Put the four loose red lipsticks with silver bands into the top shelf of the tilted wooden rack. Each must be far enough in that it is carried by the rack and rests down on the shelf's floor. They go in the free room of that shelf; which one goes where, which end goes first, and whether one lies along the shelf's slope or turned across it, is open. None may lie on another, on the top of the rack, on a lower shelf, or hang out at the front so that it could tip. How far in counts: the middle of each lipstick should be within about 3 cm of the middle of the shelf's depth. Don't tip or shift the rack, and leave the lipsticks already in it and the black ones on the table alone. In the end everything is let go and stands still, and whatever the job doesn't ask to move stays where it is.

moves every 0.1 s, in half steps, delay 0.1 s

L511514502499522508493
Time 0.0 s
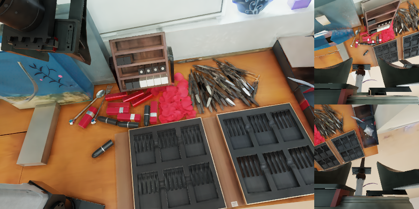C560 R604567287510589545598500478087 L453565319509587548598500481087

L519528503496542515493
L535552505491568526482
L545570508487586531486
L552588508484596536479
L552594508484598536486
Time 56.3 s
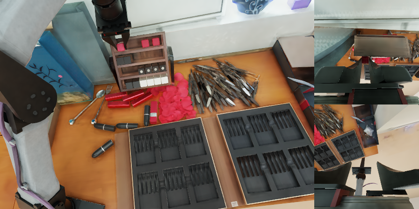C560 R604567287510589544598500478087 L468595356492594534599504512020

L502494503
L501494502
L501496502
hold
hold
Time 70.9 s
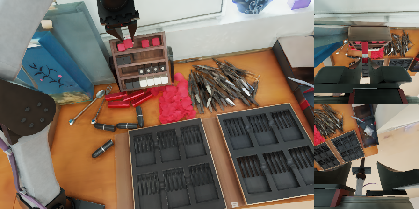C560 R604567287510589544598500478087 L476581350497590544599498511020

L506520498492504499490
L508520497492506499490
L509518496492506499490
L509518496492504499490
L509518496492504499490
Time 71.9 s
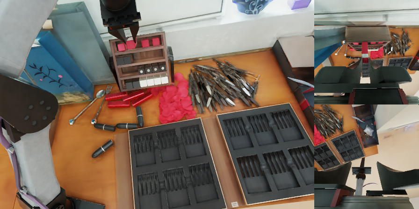C560 R604567287510589544598500478087 L477583349499592540600498508020

hold
hold
L498508501498500501490
L500512503497498502490
L501518504495500503490
L503522505495500503490
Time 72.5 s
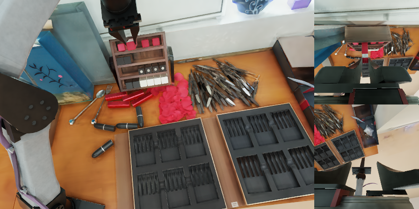C560 R604567287510589544598500478087 L477585349498592539600498508020

L501520512
L500516517
L498514526502500499490
L497510531
L497510531506500498490
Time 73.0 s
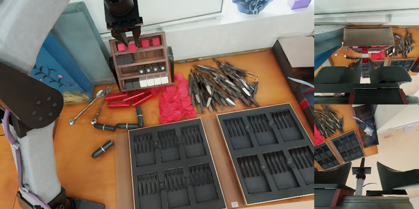C560 R604567287510589544598500478087 L476589353497592538600499509020

L499514530
L498514526
L495520521
L497520519
L498514514
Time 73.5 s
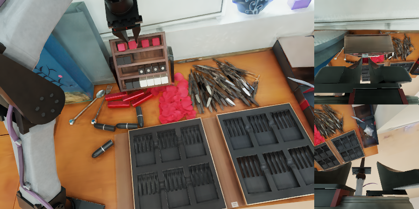C560 R604567287510589544598500478087 L476591358498592540600498509020

L501506509
L501504504
L501502504
L501504502
hold
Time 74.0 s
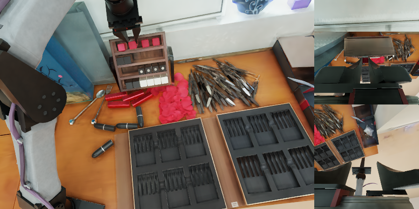C560 R604567287510589544598500478087 L476592358498592540600498509020

hold
L501502502500500500515
L501502502498500501515
L501502502498500501511
hold
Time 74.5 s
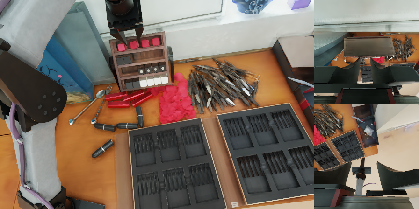C560 R604567287510589544598500478087 L476593359497592539600499509033

L500494500
L500488500
L503486490
L507484483
L509474464
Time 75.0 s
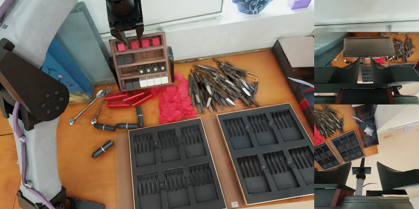C560 R604567287510589544598500478087 L476593358497592539600499509033

L508462453503498498500
L517454422505498497500
L518448397508496494500
L516454394509496496500
L512464402509494496500
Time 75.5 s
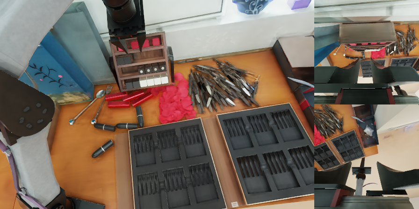C560 R604567287510589544598500478087 L479588342499593537600498506033

L503480424507494500500
L500490444506494501500
L498492470506494501500
L495492486506494501500
L494490492507494500500
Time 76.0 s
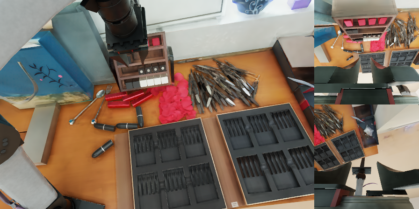C560 R604567287510589544598500478087 L480587333499593537600498506033

L493490493507494500500
L493490493507496500500
L495486493507496500500
L497486495507496500500
L498492497
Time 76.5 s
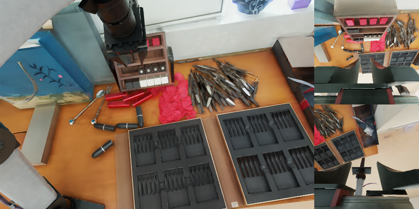C560 R604567287510589544598500478087 L480586333499592539600498508033

hold
hold
hold
hold
hold
L499520496519494496511
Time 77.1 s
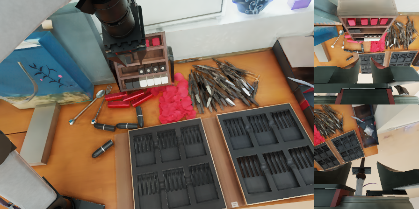C560 R604567287510589544598500478087 L479586333498592540600498509033

L498538494539486492511
L480574465544482496512
L467600453545478498506
L461632452536480502500
L463648458529482504500
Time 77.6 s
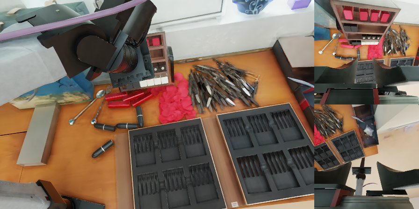C560 R604567287510589544598500478087 L480606326503573568598484513049

L464634466511488512500
L464614469494492519500
L478574489493494517500
L486562498491496516500
L489550498492498513500
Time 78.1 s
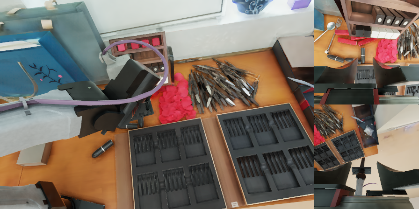C560 R604567287510589544598500478087 L475623322495573568598491516049

L490538497492500510500
L492526499496500508500
L493520500497500507500
L493518500495500506500
L493518500495500506500
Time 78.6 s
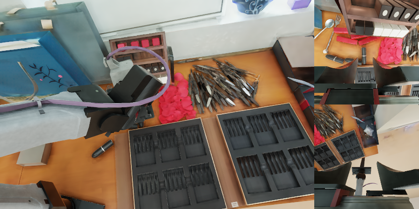C560 R604567287510589544598500478087 L475626321494573568598493517049

L494516499495500506500
L494516499495500506500
L496512501496500505500
L497506500
hold
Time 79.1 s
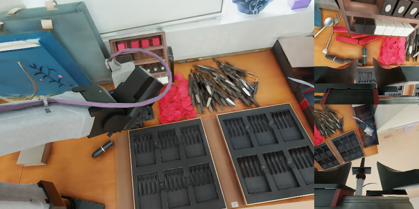C560 R604567287510589544598500478087 L475628321492574566598495517049

hold
hold
L496512508498500504485
L491522516499498506485
L493530515497498507492
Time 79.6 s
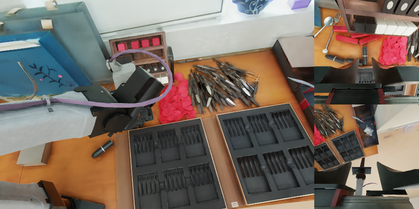C560 R604567287510589544598500478087 L474630321491575565599498517035

L496528512496500505500
L497524507
L499518508498500504500
L501512504498500501489
L501510504498500501489
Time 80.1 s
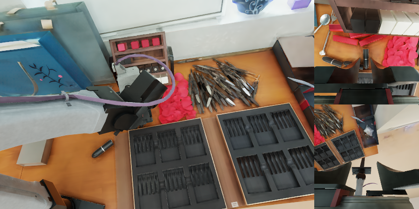C560 R604567287510589544598500478087 L473636322487577563599503517031

L509500506502504499493
L518498505502508499500
L523498506500510497500
L527496508502512496500
L533494509502514496500
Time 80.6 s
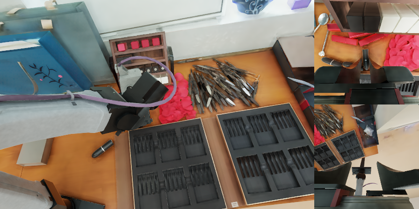C560 R604567287510589544598500478087 L473636322488577563599504515024

L536494506501514494500
L536494506501514494500
L535494505500512493500
L532494504498510494500
L529494504500508493500
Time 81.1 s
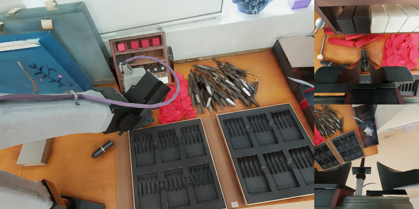C560 R604567287510589544598500478087 L476636323490576564599505510024

L528494502500506493511
L526494502500506493511
L524494503500506493507
L523494501500506493500
L518494502501504494500
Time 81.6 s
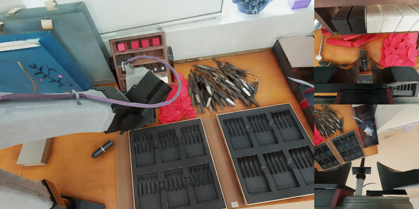C560 R604567287510589544598500478087 L477636323492577564600504508034

L514496502
L504480499497502500500
L497466495495502503500
L488444496496512505500
L486422500500522503500
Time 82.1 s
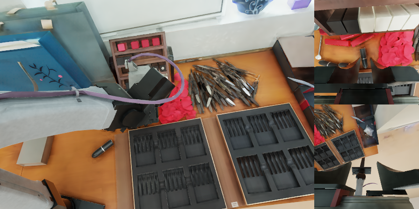C560 R604567287510589544598500478087 L478634322493579561600506504034

L480428499500550503500
L474448498499576506500
L455478485494594516505
L435506463488606528505
L433514457485610530505
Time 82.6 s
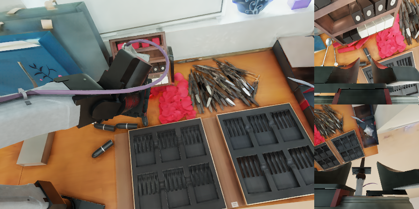C560 R604567287510589544598500478087 L473623322515580559593508464039

L436510457488614528500
L439508455488614525500
L442508455489614522500
L445506460489614520505
L448500468491614516505
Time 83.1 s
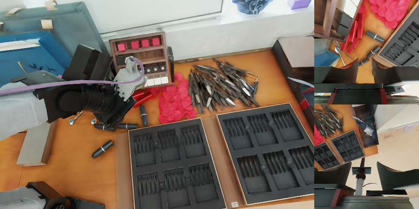C560 R604567287510589544598500478087 L458625315529590532550514415043

L459490483498616511505
L470484499503616508500
L479494505503600508500
L482500510503582505500
L486512508503550500500
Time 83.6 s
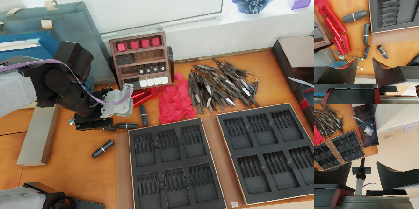C560 R604567287510589544598500478087 L450624313531595506489510401048

L486522505499524498500
L492524496495508496500
L494524492492502496500
L497518485492500496500
L497514485493500497500
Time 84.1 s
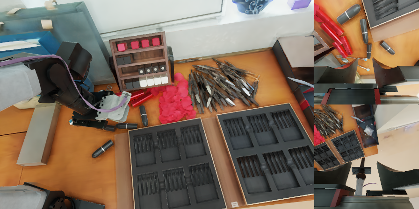C560 R604567287510589544598500478087 L448627315530595503479510403048

L499510484493498497500
L499510484493498497500
L499510484495498496500
L499510484495498496500
L497510485495498496500
L498506490
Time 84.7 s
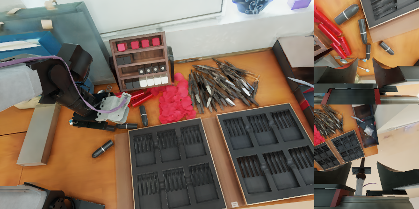C560 R604567287510589544598500478087 L448628314531595501479508403048

L498502494
hold
hold
hold
hold
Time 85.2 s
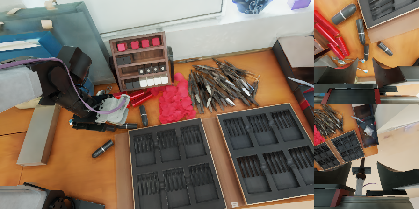C560 R604567287510589544598500478087 L448629313532595500479507402048

L509508499497504500487
L517520496493508500487
L514532495490508502492
L508540494486506505500
L507534495488504504500
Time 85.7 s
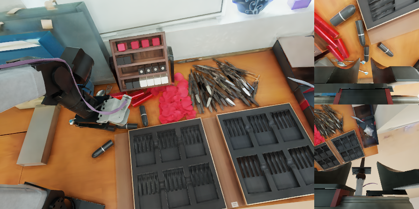C560 R604567287510589544598500478087 L448632313532595496478504403035

L505530494488502504500
L507522495492504503489
L507518495494504502489
L507512500495504503493
L507512503494504502500
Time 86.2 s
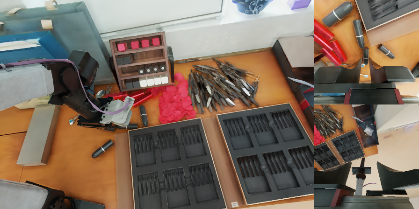C560 R604567287510589544598500478087 L448635313531595494478501403024

L509510509497506502500
L509504516498506501500
L510500522500506500500
L512498528500506500500
L513496525500506500500
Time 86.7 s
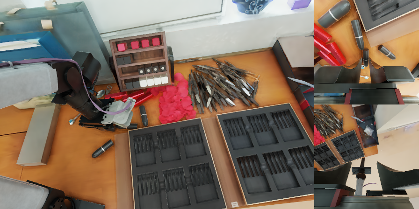C560 R604567287510589544598500478087 L449636314530595491476499403024

L512496524
L511496519
L509498516
L509498513500504500511
L508498511500504500511
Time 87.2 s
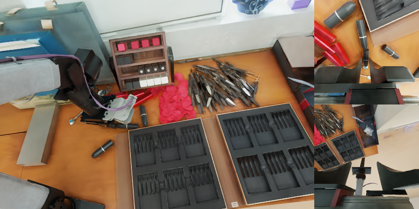C560 R604567287510589544598500478087 L449636315530595491474500403031

L508498511500502500507
L508498511
L506498508
L505498504
L501484494497502502500
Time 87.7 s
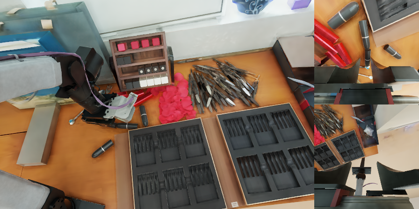C560 R604567287510589544598500478087 L450636317531595492474500404035

L498472487494500502500
L498448490
L499428496501500502500
L503406498507500500506
L506396498510500498506
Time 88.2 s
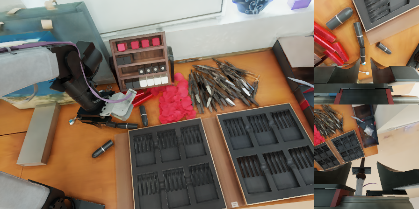C560 R604567287510589544598500478087 L450624313528595484472492404039

L506408501515498497507
L507422507517498496500
L505452504510496498500
L501472502507496500500
L499486498
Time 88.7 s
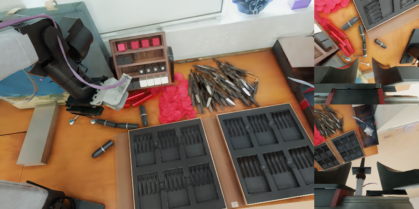C560 R604567287510589544598500478087 L451614314530595489471498404044

L498488497
L496488498
L497488500
L497490500
L497494500
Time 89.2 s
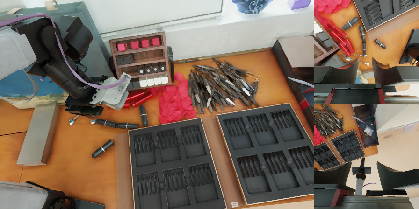C560 R604567287510589544598500478087 L451612314530595491472499404044

hold
hold
hold
hold
hold
hold
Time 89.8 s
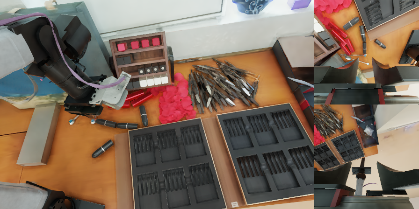C560 R604567287510589544598500478087 L451612314530595491473500404044

hold
hold
hold
hold
hold
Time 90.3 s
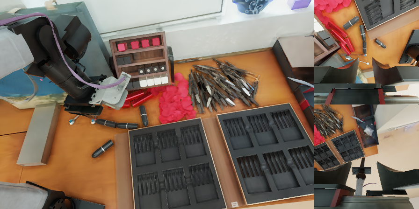C560 R604567287510589544598500478087 L451612314530595492473500404044

hold
hold
hold
hold
hold
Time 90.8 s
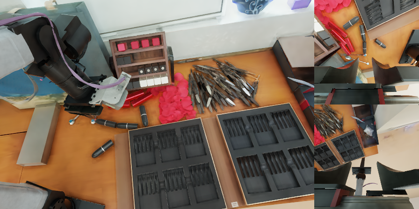C560 R604567287510589544598500478087 L451612314530595492473500404044

done
